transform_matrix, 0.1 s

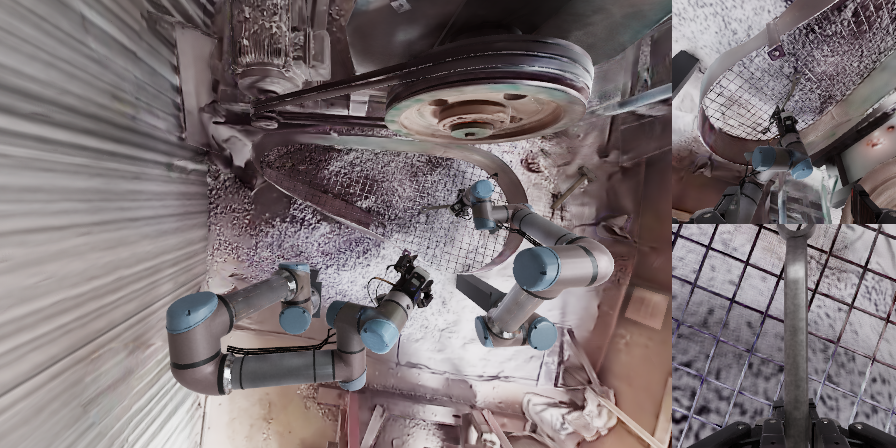R 442 -277 302, -25 -8 -97, -96 -12 26, 19. L 256 43 872, 37 -53 -77, 82 57 0, 87. Camera 459 299 1734, -10 2 -100, 5 -100 -2
right matrix: 0.135 -0.959 -0.248 0.442 -0.989 -0.118 -0.084 -0.277 0.051 0.257 -0.965 0.302; gripper: 0.019
left matrix: -0.431 0.825 0.365 0.256 0.634 0.565 -0.528 0.043 -0.642 0.004 -0.767 0.872; gripper: 0.087

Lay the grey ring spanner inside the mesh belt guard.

right matrix: 0.136 -0.960 -0.246 0.444 -0.989 -0.118 -0.084 -0.277 0.051 0.254 -0.966 0.302; gripper: 0.004
left matrix: -0.432 0.824 0.366 0.256 0.633 0.566 -0.528 0.043 -0.642 0.004 -0.767 0.872; gripper: 0.088
